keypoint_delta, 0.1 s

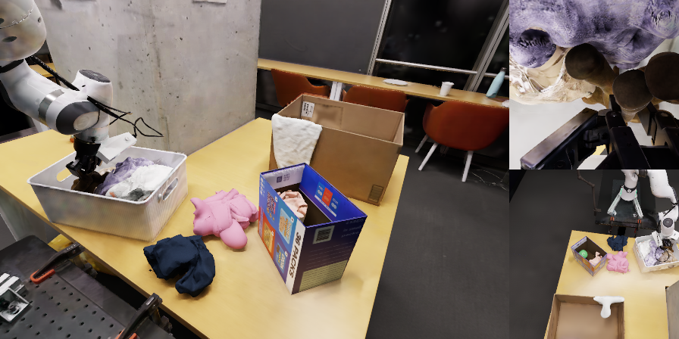R -506 485 707, -35 93 7, -20 0 -98, 25. Camera 626, 3 52 85, 100 -5 0

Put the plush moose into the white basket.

R500499500496500480504500519
